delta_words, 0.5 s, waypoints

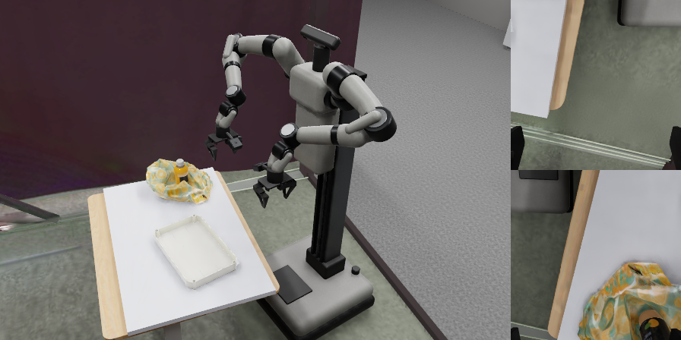R -124 1000 1569, 1 100 -1, -83 0 -56, 89. L 67 999 1276, 1 100 0, 83 -1 55, 90. Base. Camera 1242, 0 56 83, 100 0 0

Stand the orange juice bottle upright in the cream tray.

R close 1 L close 1 B523503521
